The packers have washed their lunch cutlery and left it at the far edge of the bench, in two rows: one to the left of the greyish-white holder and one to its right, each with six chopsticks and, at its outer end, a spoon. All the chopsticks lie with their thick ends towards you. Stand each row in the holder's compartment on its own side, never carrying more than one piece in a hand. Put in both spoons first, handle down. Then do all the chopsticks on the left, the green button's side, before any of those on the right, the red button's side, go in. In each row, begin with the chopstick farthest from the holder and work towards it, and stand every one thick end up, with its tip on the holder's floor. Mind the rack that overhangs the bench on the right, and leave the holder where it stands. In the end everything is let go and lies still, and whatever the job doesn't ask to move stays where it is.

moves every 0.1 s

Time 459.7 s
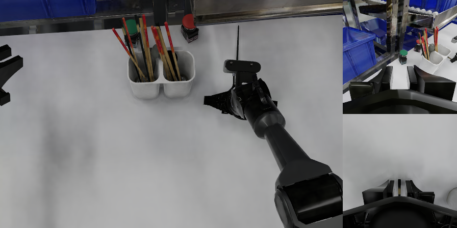C572 R539755339499595530400497506021 L426690344566543561571488431021

R501509498
R500507497
R501507496
R501507495499501500479
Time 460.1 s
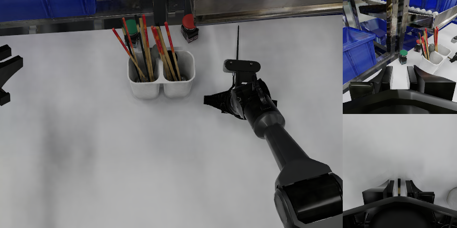C572 R539755340499595531400497505015 L426690344566543561571488431021

R501507495499501500479
R500507495498502500491
R500507495
R501507495
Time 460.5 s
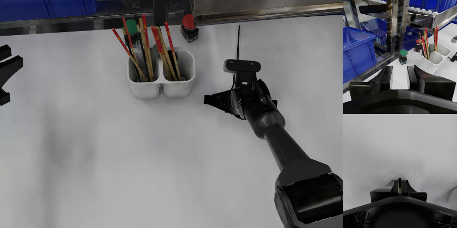C572 R539755340499595531400497506005 L426690344566543561571488431021

R501507495
R501500495
R501493495
R503484494
R506475494499501501496
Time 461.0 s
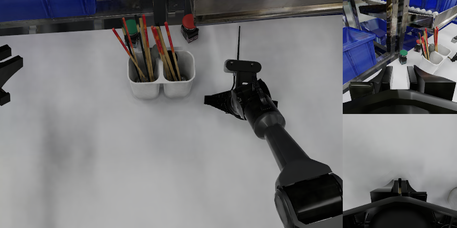C572 R540755339500595530400498507005 L426690344566543561571488431021

R517462494502507507496
R528452496505512513496
R527440500506521521496
R519433503505527527496
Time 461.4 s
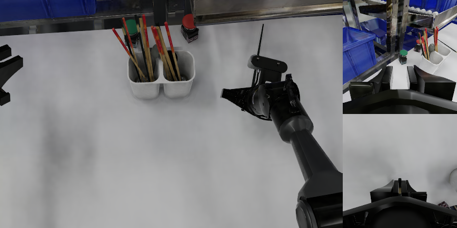C572 R547743337492594533404484523005 L426690344566543561571488431021

R494426504501532534496
R474422505497534540496
R456415506493534544496
R448411505491531545496
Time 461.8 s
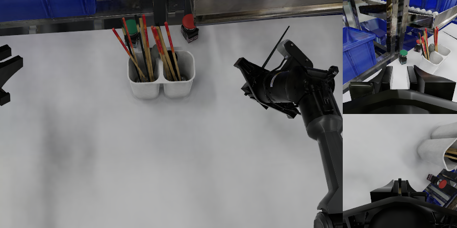C572 R539723338469589535432454557005 L426690344566543561571488431021

R449406502490529545496
R451403500489528546496
R459398501489527547496
R464394502490527549496
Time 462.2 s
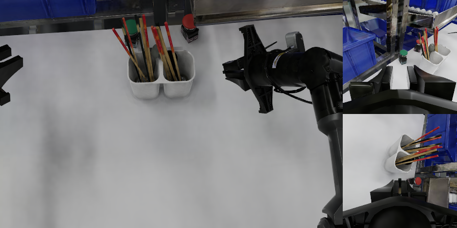C572 R525698340446575539480444580005 L426690344566543561571488431021

R467393504489525551496
R466393505487523553496
R462404505484516552496
R459415505483511550496
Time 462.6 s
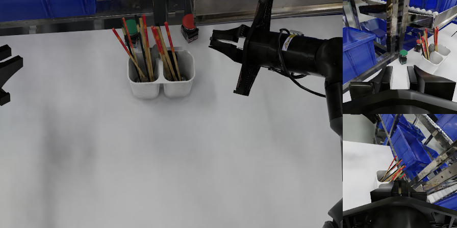C572 R515672344427551547529461587005 L426690344566543561571488431021

R461435505484505543496
R463453505485502537496
R471464503490500528496
R479467502494500522496
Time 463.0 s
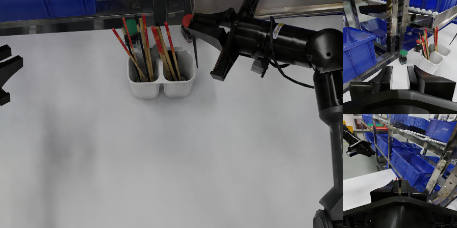C572 R506666347418536544543488590005 L426690344566543561571488431021

R487468499499499515496
R491467497502499512496
R493468495504498510496
R493468495504498510496
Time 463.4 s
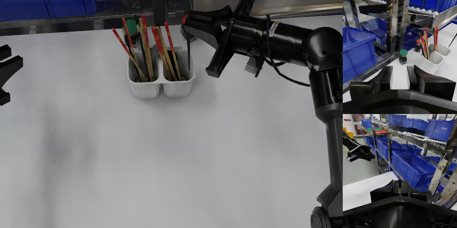C572 R504665348417535544544492589005 L426690344566543561571488431021

R494468495504498510496
R494469494504498509496
R494473494504498508496
R495481495502498506496
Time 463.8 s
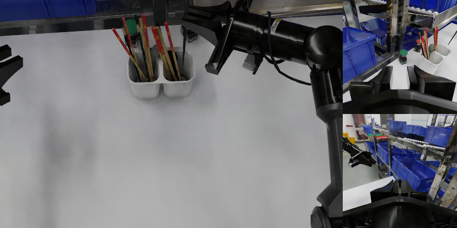C572 R503660348415529544544493589005 L426690344566543561571488431021

R497486496502499504496
R499491496
R499496497
R500498498
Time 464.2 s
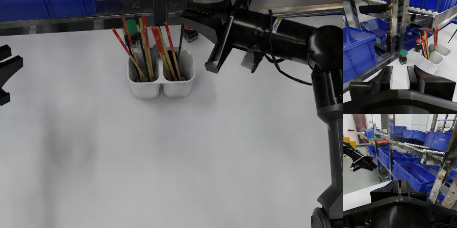C572 R503657347414526544544493590005 L426690344566543561571488431021

hold
hold
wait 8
R499511502498500500496
R498523505497500499496
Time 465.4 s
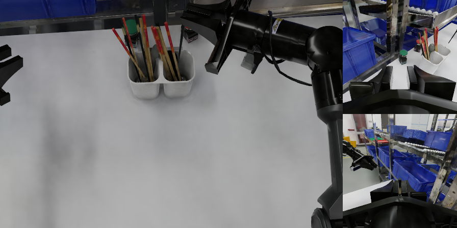C572 R503659347414526544544493590005 L426690344566543561571488431021

R498533508496500499496
R498538511496500498496
R497544514495501498496
R497549516493501498496
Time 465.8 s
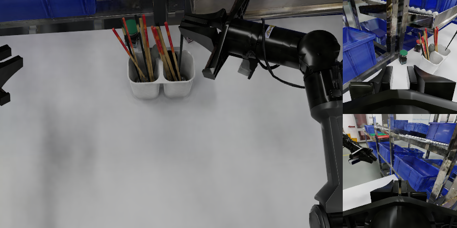C572 R502670349414530542543496590005 L426690344566543561571488431021

R497550515493501499496
R497549514493500499496
R497545513494500499496
R497541511495500499496
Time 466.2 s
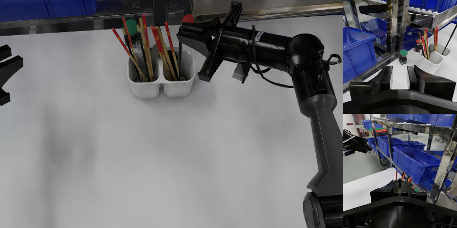C572 R502685353415534541544501590005 L426690344566543561571488431021

R497535508495500499496
R497529506496499499496
R497521504497499499496
R498515502
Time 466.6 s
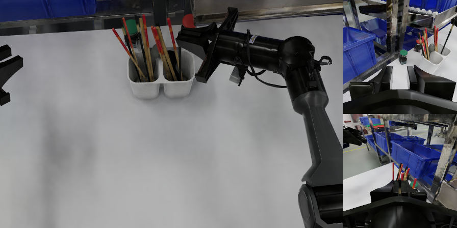C572 R502693355416537540544503590005 L426690344566543561571488431021

R498508500498499500518
R498505499499499500518
R498504499498499501513
R498504498
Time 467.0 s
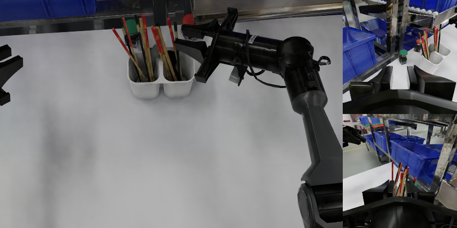C572 R502694356416537540545503589021 L426690344566543561571488431021

R498504498
R498504498
R498503498
R498502498
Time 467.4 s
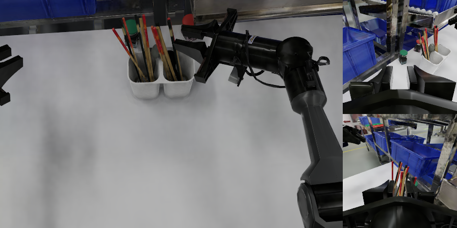C572 R501695356416537540545504589021 L426690344566543561571488431021

R499501498
R499500498
hold
R502494497
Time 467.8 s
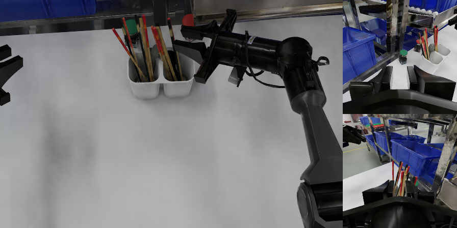C572 R501695355416537539544505590021 L426690344566543561571488431021

R505489497
R512483495
R518478494502501499500
R536480491503504498500
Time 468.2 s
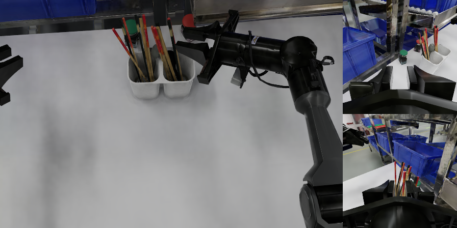C572 R503692353415537538544507590021 L426690344566543561571488431021

R550486488502508498500
R562495484501510498500
R568500482502512499500
R560500483503511499500
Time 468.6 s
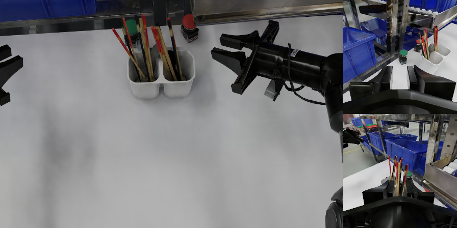C572 R522691348421539547554507584021 L426690344566543561571488431021

R551499485503509500500
R535499489503506500500
R524499492502504500500
R512499495
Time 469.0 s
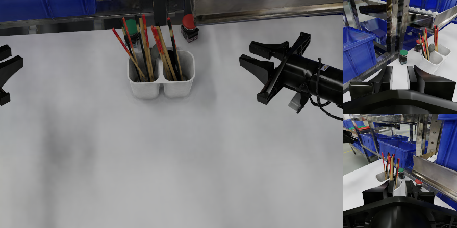C572 R533690345425538554560506580021 L426690344566543561571488431021

R506499496
R503500498
R503500498
R503500499
R503501499
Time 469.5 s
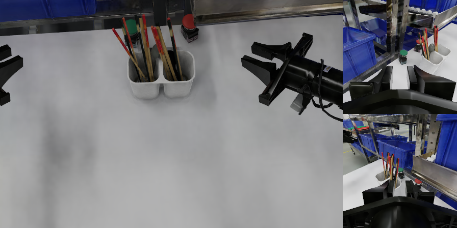C572 R534690345425538555561505579021 L426690344566543561571488431021

R502500499
hold
hold
hold
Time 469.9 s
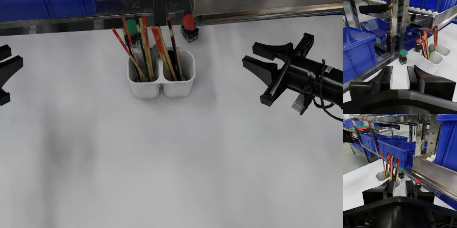C572 R535690345425537554560505580021 L426690344566543561571488431021

hold
hold
hold
hold
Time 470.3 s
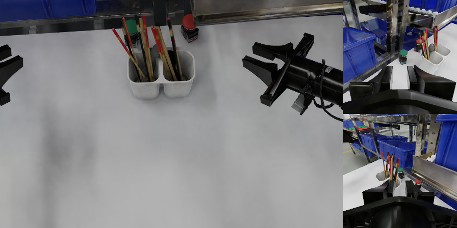C572 R535690345425537554560505580021 L426690344566543561571488431021

hold
hold
hold
hold
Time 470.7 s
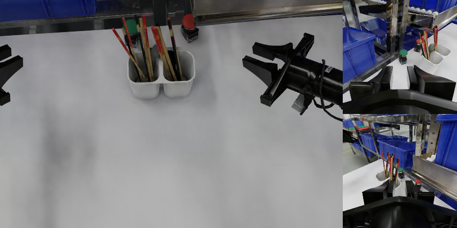C572 R535690345425537554560505580021 L426690344566543561571488431021

hold
hold
hold
hold
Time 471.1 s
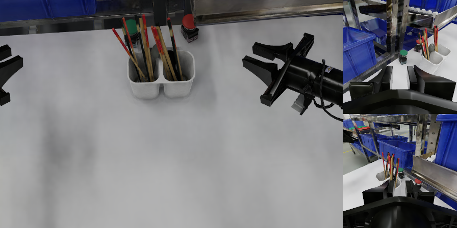C572 R535690345425537554560505580021 L426690344566543561571488431021

done
